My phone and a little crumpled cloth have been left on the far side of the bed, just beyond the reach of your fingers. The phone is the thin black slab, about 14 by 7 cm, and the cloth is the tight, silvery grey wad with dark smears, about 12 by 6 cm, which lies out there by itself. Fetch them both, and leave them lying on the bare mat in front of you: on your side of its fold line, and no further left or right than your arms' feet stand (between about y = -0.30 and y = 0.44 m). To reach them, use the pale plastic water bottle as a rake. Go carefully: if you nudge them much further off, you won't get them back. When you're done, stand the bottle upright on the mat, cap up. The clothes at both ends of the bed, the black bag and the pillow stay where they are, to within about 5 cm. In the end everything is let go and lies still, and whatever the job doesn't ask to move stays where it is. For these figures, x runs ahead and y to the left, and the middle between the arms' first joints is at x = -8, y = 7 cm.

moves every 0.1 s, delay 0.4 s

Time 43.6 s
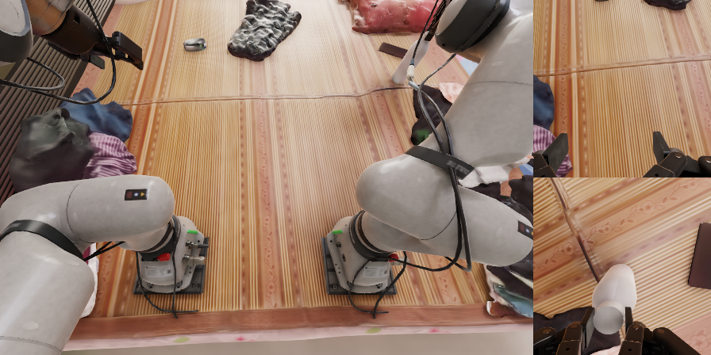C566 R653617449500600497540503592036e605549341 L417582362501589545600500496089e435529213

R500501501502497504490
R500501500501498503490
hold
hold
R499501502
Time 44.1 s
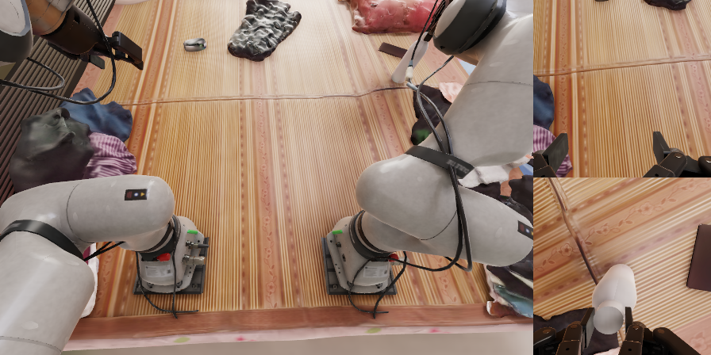C566 R653617450499600498539503592036e605550342 L417582362501589545600500496089e435529213

R498500501
hold
hold
hold
hold
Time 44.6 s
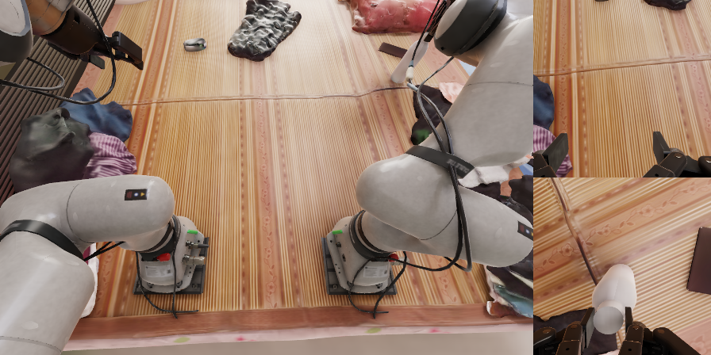C566 R653617450497600498538503593036e606551342 L417582362501589545600500496089e435529213

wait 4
R500500500500500500540
R500500500500500500540
R500500500500500500540
R500502499500500500540
R500504498499500500534
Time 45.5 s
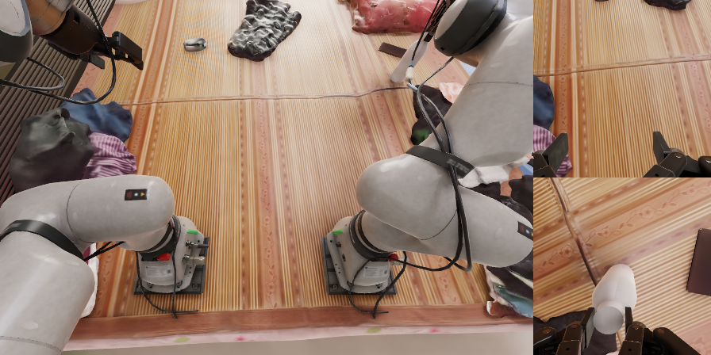C566 R653617450496600499537503593036e606551342 L417582362501589545600500496089e435529213

R499504497499500500524
R499504498499500500515
R500504498499500500505
R500503498
R500502499
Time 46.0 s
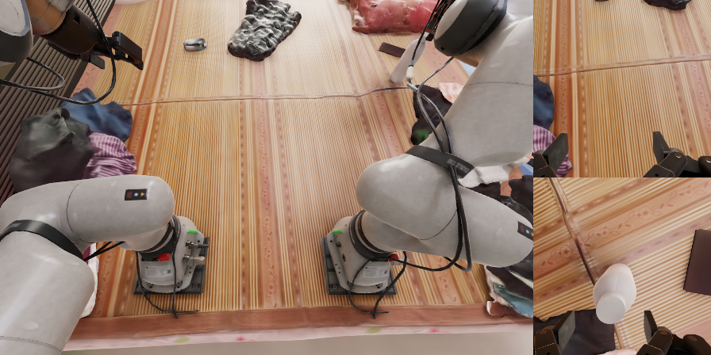C566 R653616450496600499537502593080e606551342 L417582362501589545600500496089e435529213

hold
hold
hold
hold
hold
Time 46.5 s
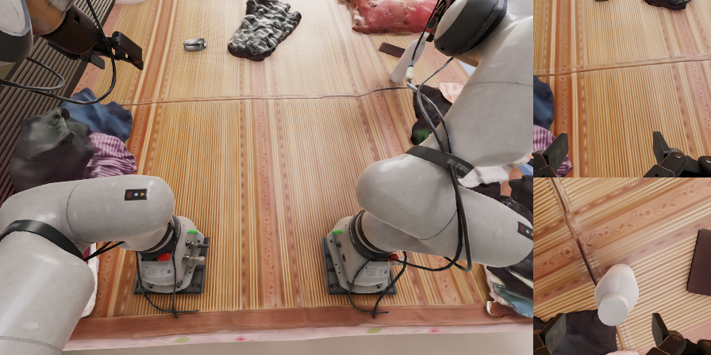C566 R653617450496600498537503593090e606551342 L417582362501589545600500496089e435529213

R501507500501500499500
R501514500
R501521501503500498500
R501522500503500498500
R500515498503500498500
R500510497
R500506497
R500505497
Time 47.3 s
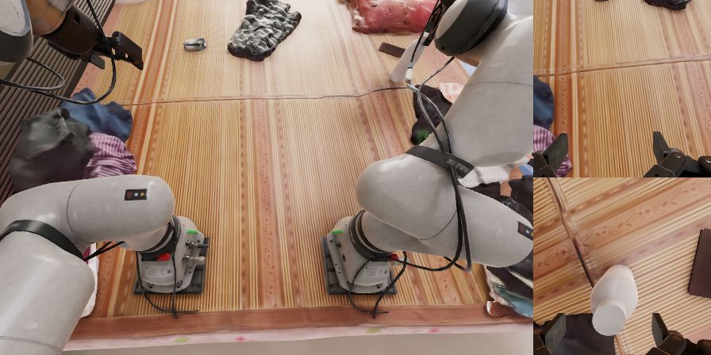C566 R653622451496600499537502593090e606551342 L417582362501589545600500496089e435529213

R501505498502500498500
R501503499502501498500
R502503499503501498500
R502503499503501498500
R502503498
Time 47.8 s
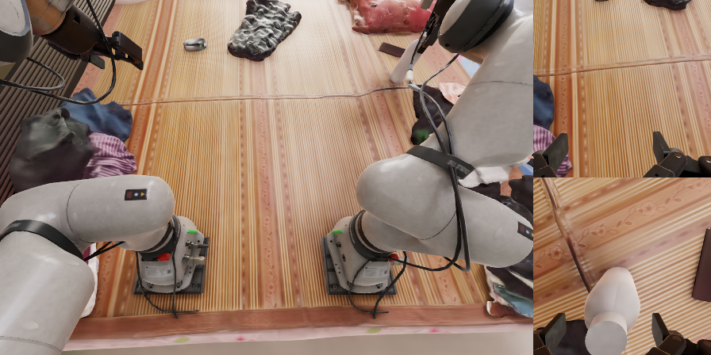C566 R652628451497600500537501593090e606549341 L417582362501589545600500496089e435529213

R501501498
R501498498
R502496499
R502495499
R502494500
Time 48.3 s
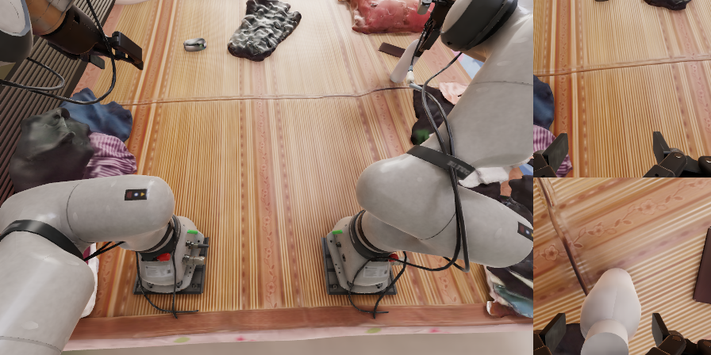C566 R652632451498600502537499593090e606547340 L417582362501589545600500496089e435529213

R502495500
R502496499
R501497499
hold
hold
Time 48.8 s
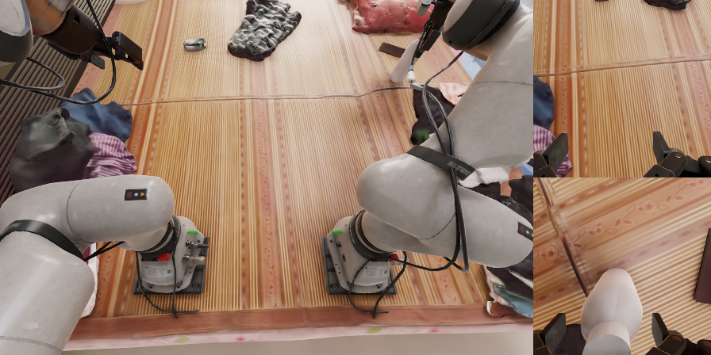C566 R652632451498600503537498593090e606546340 L417582362501589545600500496089e435529213

hold
hold
hold
hold
hold
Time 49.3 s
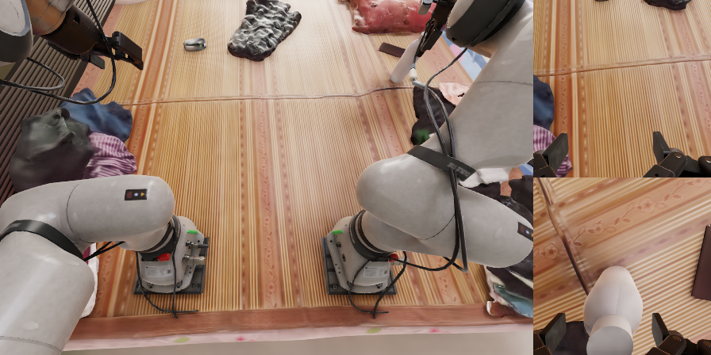C566 R653631450499600503538497593090e605545339 L417582362501589545600500496089e435529213

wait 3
R499502503499500500500
R497503505497500499500
R497504506497500498500
R497505507496500498500
R499505505496499498500
R502504504497499498500
R505504502497500499460
R506503501498500499460
R506503501498500499460
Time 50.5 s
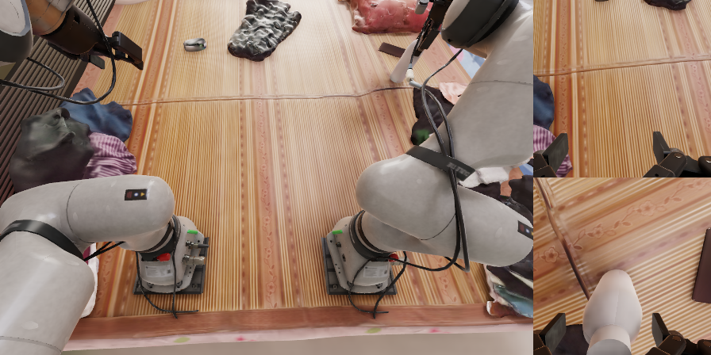C566 R651631451499600502538498593090e605545340 L417582362501589545600500496089e435529213

R505503501498500499460
R504502501498500499460
R504502501498500499460
R504502500499500499460
R503502500500500499460
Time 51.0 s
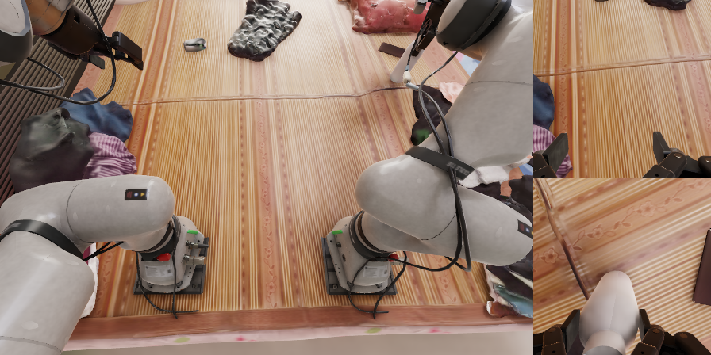C566 R650631452500600501538499593064e604547341 L417582362501589545600500496089e435529213

R503502500
R502502500
R502502500
R501502500
R501492499
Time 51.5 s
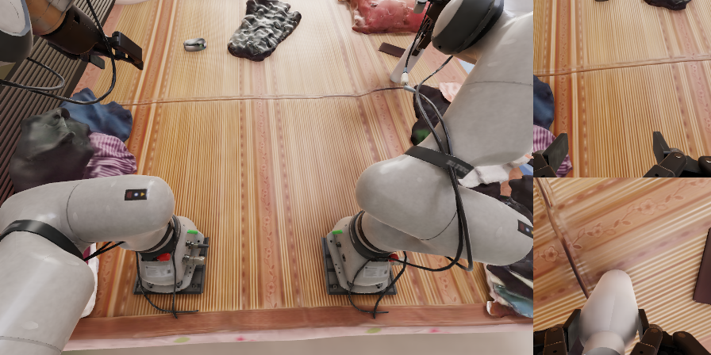C566 R651631452500600499538500593063e605550342 L417582362501589545600500496089e435529213

R500482498502500499490
R502470506506500498490
R502457514511500496490
R503456530517499494490
R503457540522499493490
R502467545524499492490
R501477546525499492490
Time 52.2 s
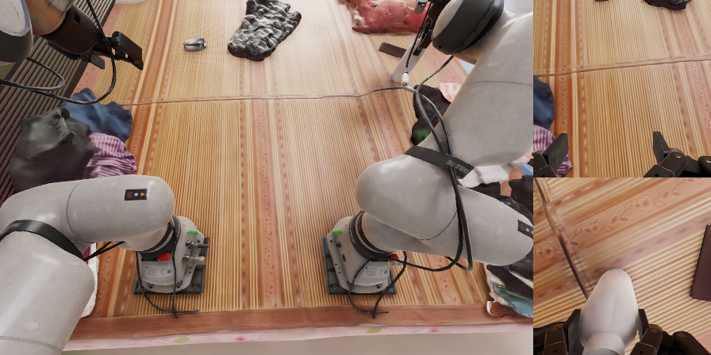C566 R653631453503600501538498593063e604549342 L417582362501589545600500496089e435529213

R499486545525500492490
R500490543525500492490
R501494541525500492490
R503497541525500491490
R504498537523500491490
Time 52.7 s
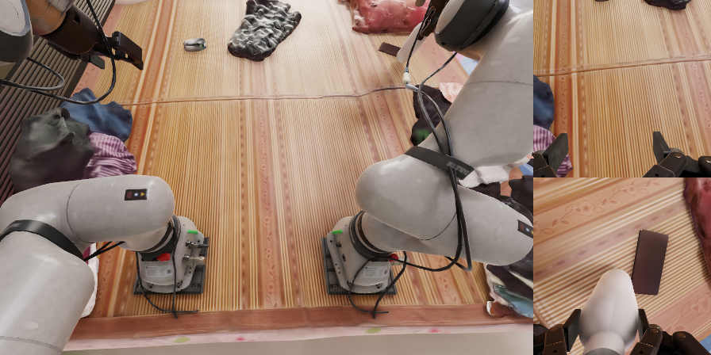C566 R658624471513595529535468588063e604548341 L417582362501589545600500496089e435529213

R505498535521500492490
R504494529518501493490
R505489526516501494490
R504486521513501496490
R504484518511501497490
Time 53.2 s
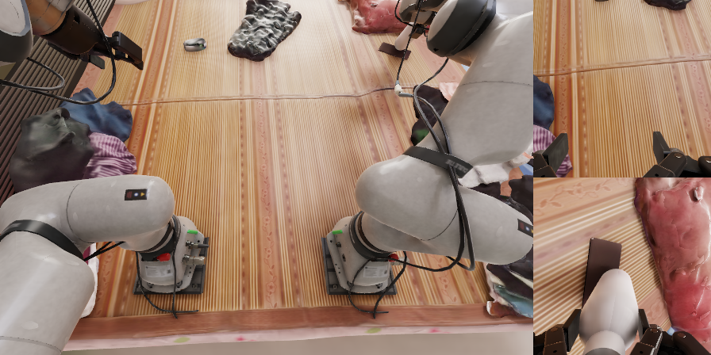C566 R659630486522580555529441575063e604552343 L417582362501589545600500496089e435529213

R504482514508501498490
R503479511506501498490
R503478509504501499490
R502477508504501499490
R502476507504501499490
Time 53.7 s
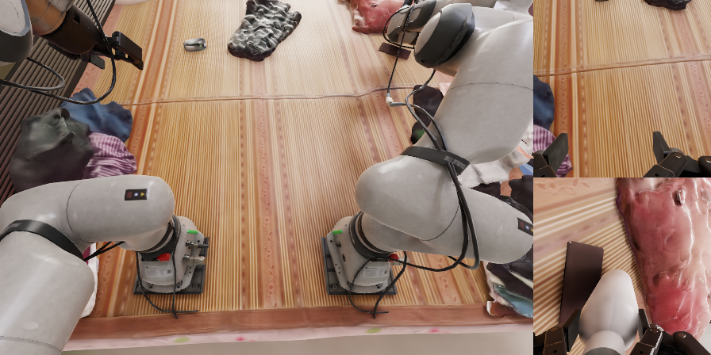C566 R660634493526570566525429566063e604559346 L417582362501589545600500496089e435529213

R502477507504501499490
R501479506503501499490
R500486503
R499492500
R499497498
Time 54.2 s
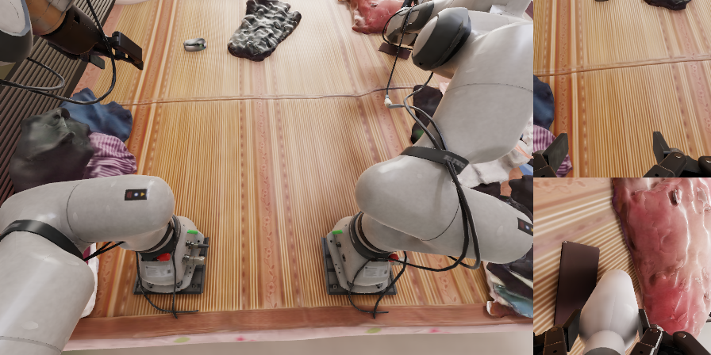C566 R661633494526569568524427564063e604561347 L417582362501589545600500496089e435529213

R500499497
R500500496
R499500497
R499501497
R498501497
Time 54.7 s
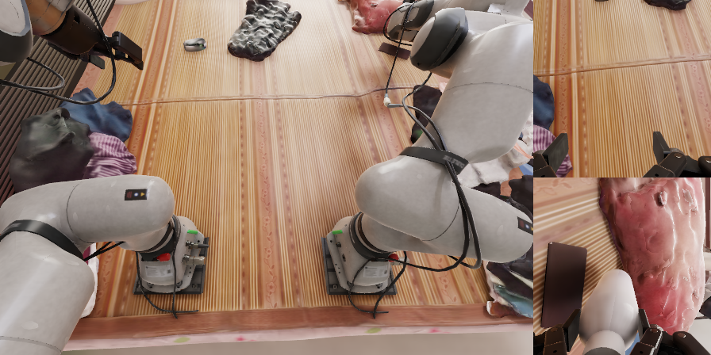C566 R661628496528567569524426562063e603561347 L417582362501589545600500496089e435529213

R498501497
R498501497
R499501498
hold
hold
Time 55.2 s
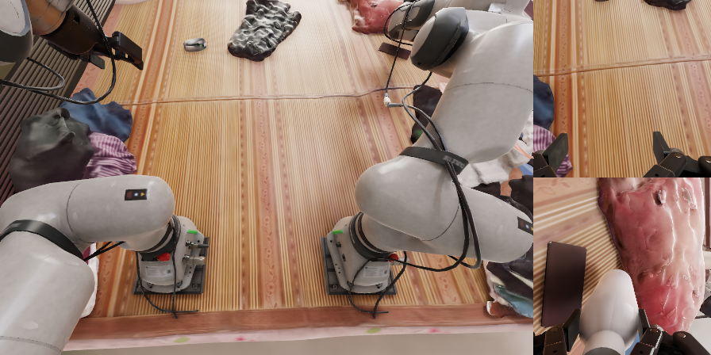C566 R661628496528567569525426562063e603561347 L417582362501589545600500496089e435529213

hold
hold
hold
R500505501
R499510502499500500490
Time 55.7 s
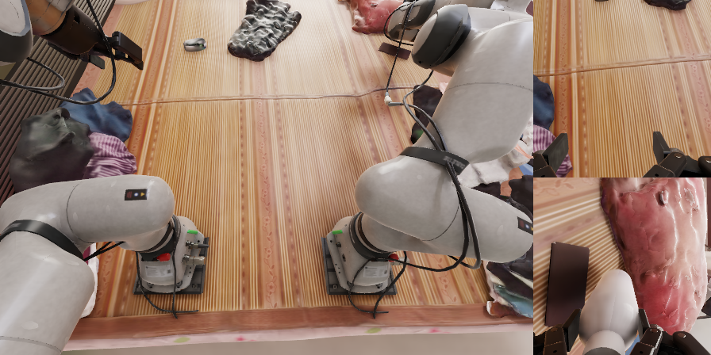C566 R661629495527567569525426563063e603560346 L417582362501589545600500496089e435529213

R499510502
R499512503
R499514504499501499490
R500516504
R500517505
R500516505
R501512506
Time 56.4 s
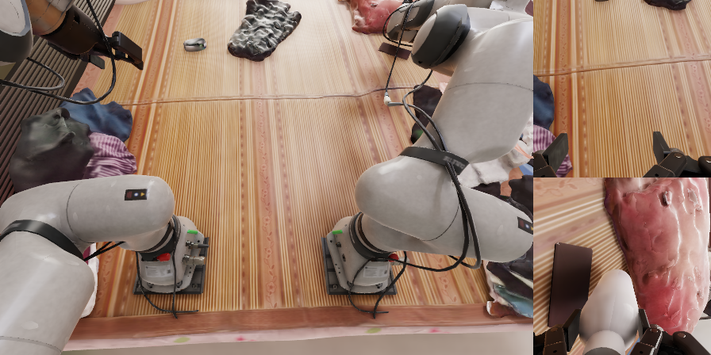C566 R660630494527568568525427563063e603560347 L417582362501589545600500496089e435529213

R502511506
R502510507
R502508508
R502507508
R501507508
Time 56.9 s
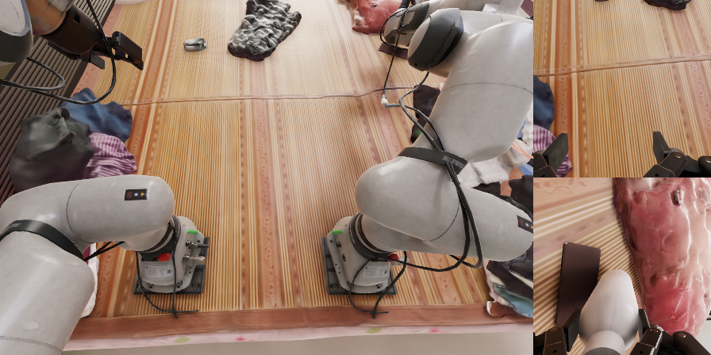C566 R660634494528569567524428565063e602561347 L417582362501589545600500496089e435529213

R501506508
R501506508
R501506507
R501504506
R501502504
R501500503
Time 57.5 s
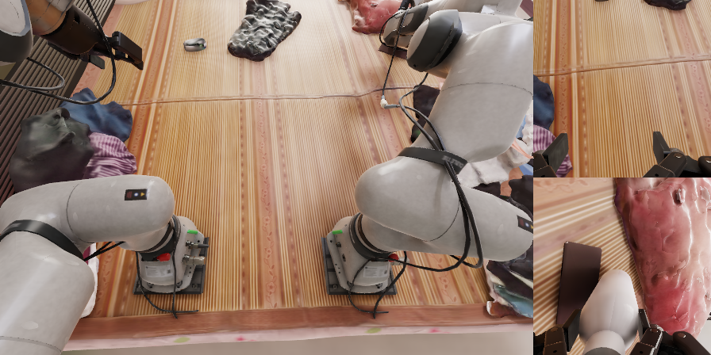C566 R660635494528569567524428565063e602562348 L417582362501589545600500496089e435529213

R501498501
R501497500
R500496499
R500496499
R500496499
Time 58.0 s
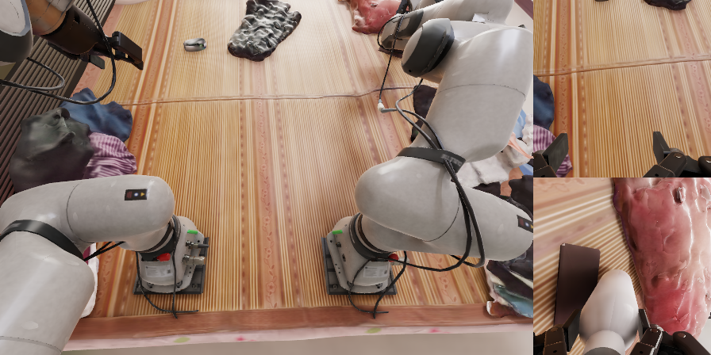C566 R660637496528568568525427563063e602566348 L417582362501589545600500496089e435529213

R500496499
R500497499
R500497499
R500498498
R500498498
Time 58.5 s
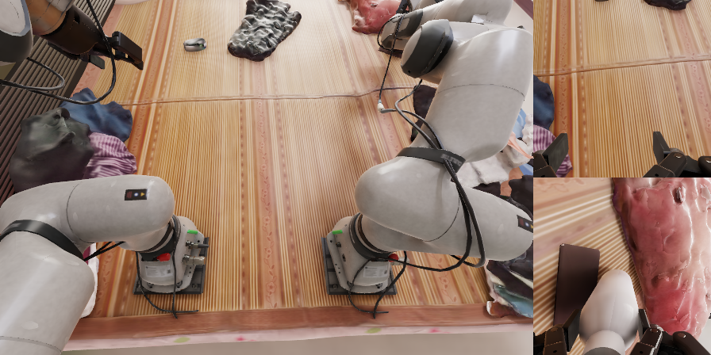C566 R660637496528568568525427563063e602566349 L417582362501589545600500496089e435529213

R499498495498500501490
R498498493497500501490
R496497490496500501490
R495498488496500501490
R494498485495500502490
R493499483494500502490
R492499481494500503490
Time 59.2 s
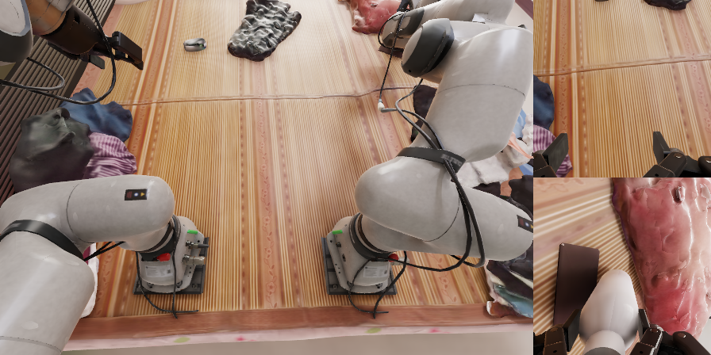C566 R660636496528569567525427564063e602565348 L417582362501589545600500496089e435529213

R491500480493500503490
R490500478493499503490
R489501478493499503490
R488502477492499503490
R487502477492499504490
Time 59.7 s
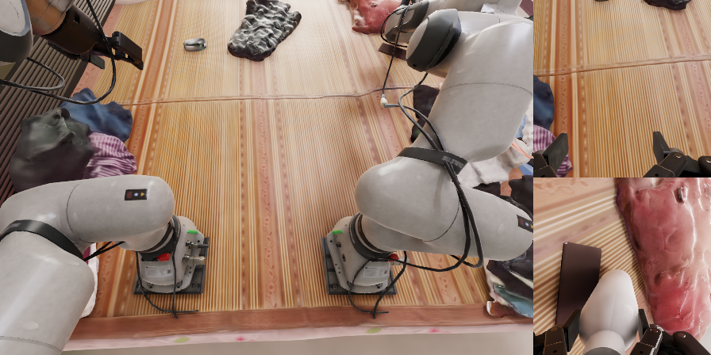C566 R659634493527572564527431567063e602561347 L417582362501589545600500496089e435529213

R487503476492499504490
R486504476492499504490
R485505476492499504490
R485505476491498504490
R484505476491498504490
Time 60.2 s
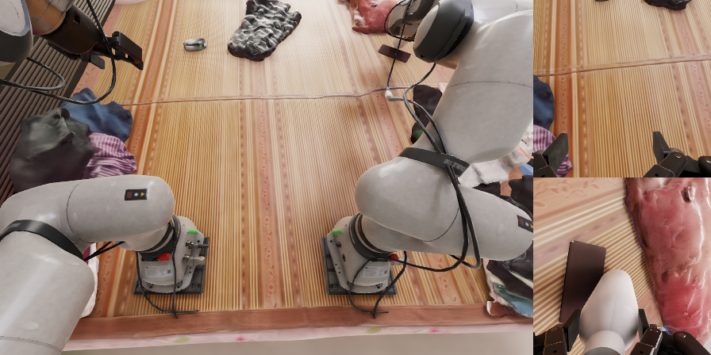C566 R658632488526577559529436571063e601554345 L417582362501589545600500496089e435529213

R485505476491498504490
R486506480493498504490
R486506481494498504490
R487506483495498503490
R486506483494498504490
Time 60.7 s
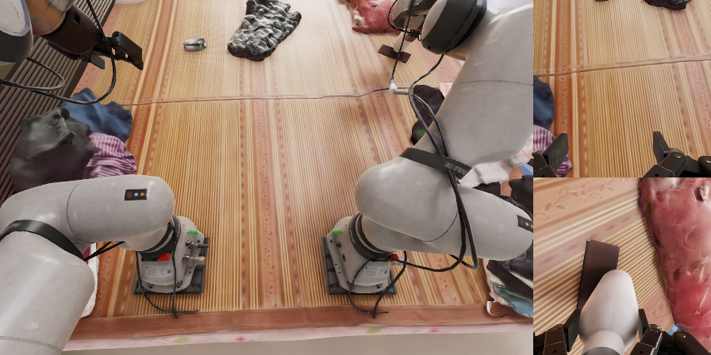C566 R656631483524582552531442576063e600548343 L417582362501589545600500496089e435529213

R487506486495498503490
R487506486495497503490
R486506486495497503490
R487506486495497503490
R487507488496497503490
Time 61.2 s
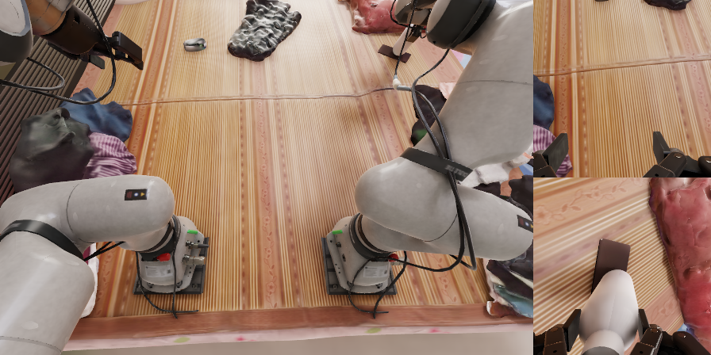C566 R655630479523585548532447579063e599545342 L417582362501589545600500496089e435529213

R488507490497497503490
R489507492498497503490
R489508493498497502490
R490507494498497502490
R490507494499497502490
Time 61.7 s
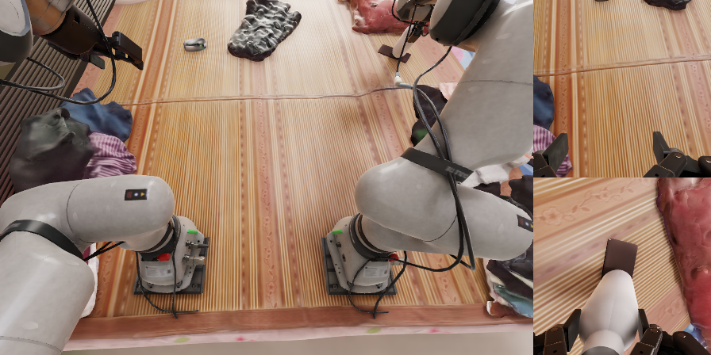C566 R654629476522587544533451580063e599543341 L417582362501589545600500496089e435529213

R491506496499497502490
R494504497
R498502498
hold
R503500500
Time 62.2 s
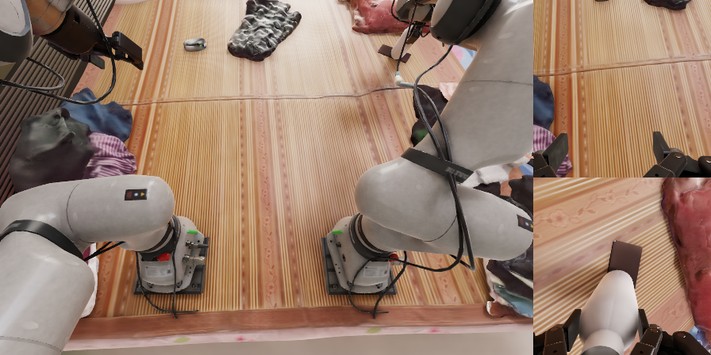C566 R652630475520588543533452581063e598542340 L417582362501589545600500496089e435529213

R503500501
R503500501
R503500502
R502500502
R502500502
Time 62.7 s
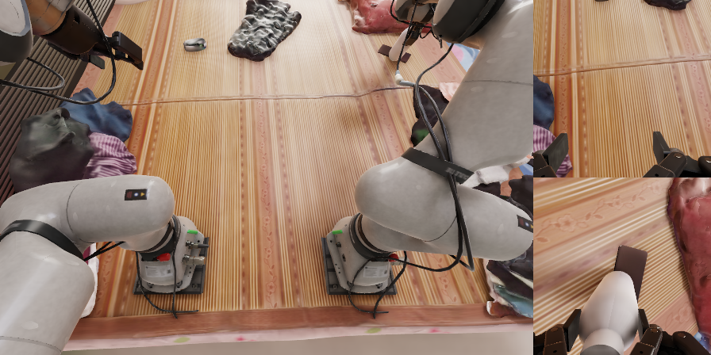C566 R650631474518588543532453582063e598541340 L417582362501589545600500496089e435529213

R502500502
R502500502
R502491502
R502483502
R503474506502500499490
R503466510
R503472520505499499490
R504482529507499498490
R505495536508499498490
R506503541509498498490
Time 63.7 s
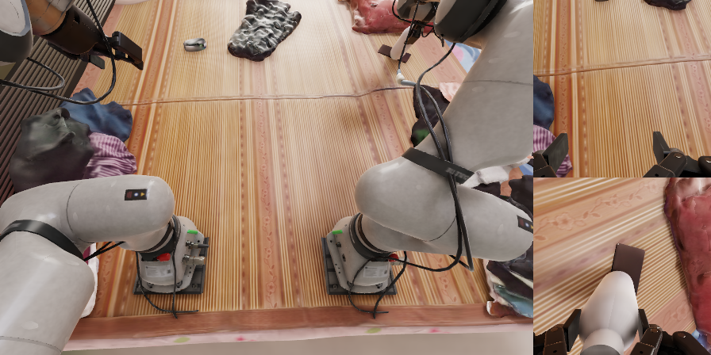C566 R651630474519588544532453582063e599541339 L417582362501589545600500496089e435529213

R505507539509498498490
R505507538509498498490
R505504534508499498490
R504501532508499498490
R503498529507499498490
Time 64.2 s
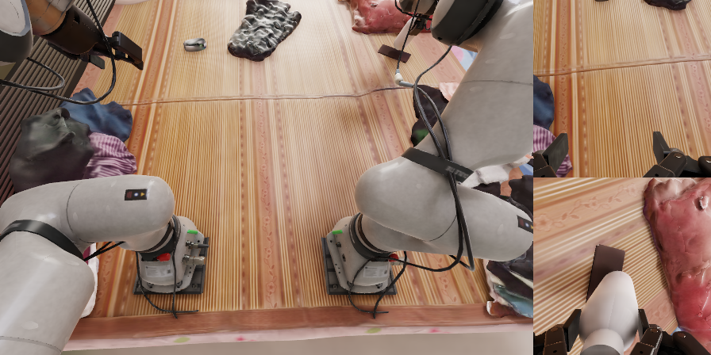C566 R654624481520585549531447579063e599544341 L417582362501589545600500496089e435529213

R502497526507499498490
R501497525506499499490
R500498524506499499490
R500498523506498499490
R500498522506498499490
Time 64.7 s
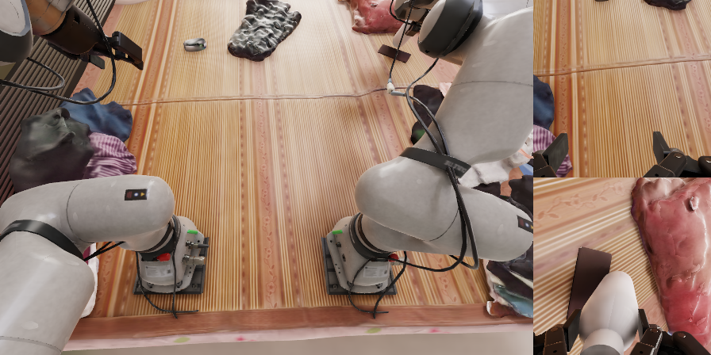C566 R655628488521581555529442576063e601552345 L417582362501589545600500496089e435529213

R500498518505499499490
R499497515504499499490
R498496513503499499490
R498495512503499499490
R497495512503499499490
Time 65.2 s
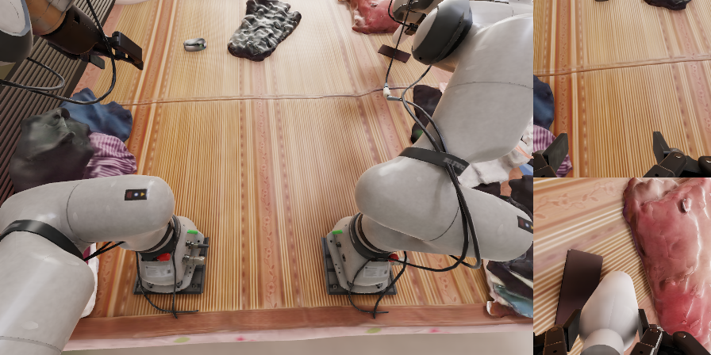C566 R656628492521579557528439574063e601557346 L417582362501589545600500496089e435529213

R497495511503499499490
R497497510
R498498507
R498500505
R498500502
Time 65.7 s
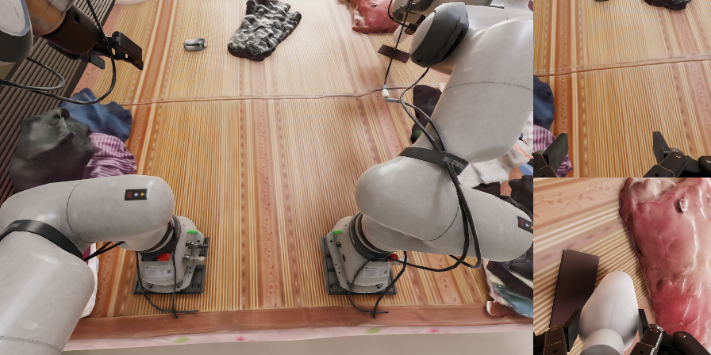C566 R657628494521578559528438573063e602559347 L417582362501589545600500496089e435529213

hold
hold
hold
R501499498
R501499498
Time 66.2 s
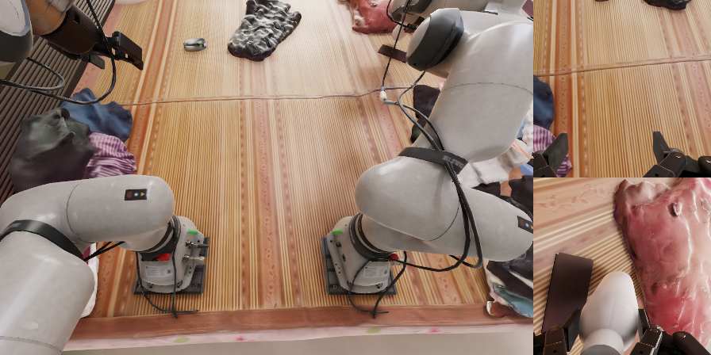C566 R656628496521577560527436572063e602561348 L417582362501589545600500496089e435529213

R501499498
R501499498
R501499498
hold
hold
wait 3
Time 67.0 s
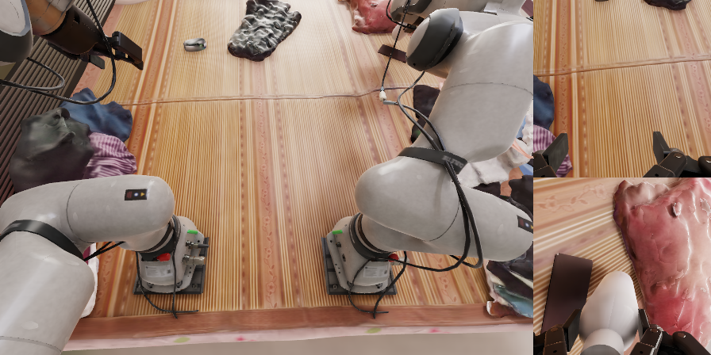C566 R656628496521577561527436572063e602562348 L417582362501589545600500496089e435529213

hold
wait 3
R500501498
R499502498
R499502498
R499508498
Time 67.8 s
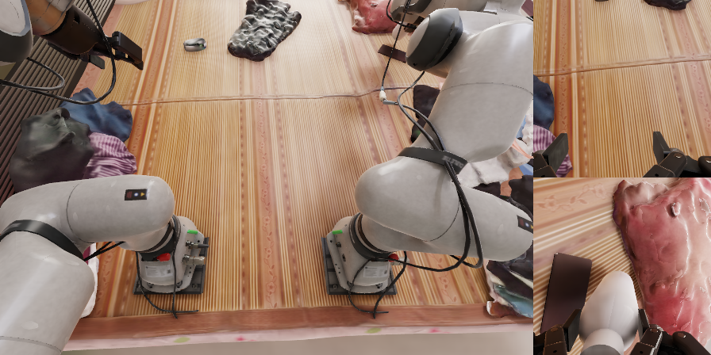C566 R656627496522576561527436572063e601561348 L417582362501589545600500496089e435529213

R500512499
R500511499
R500512501
R501512502
R501512503
R501511504
R501511505
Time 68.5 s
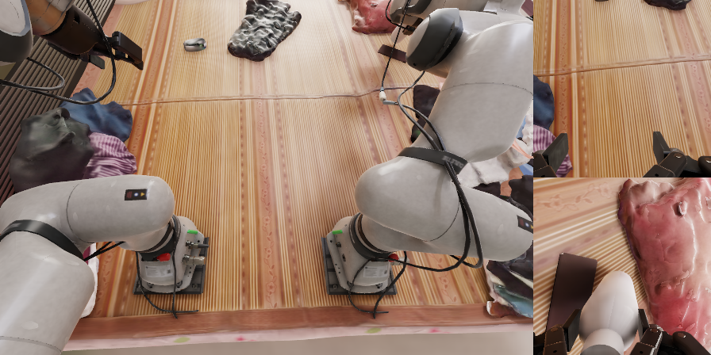C566 R656630495521578559527437573063e601561348 L417582362501589545600500496089e435529213

R502511506
R502511506
R502512506
R502510507
R501509506
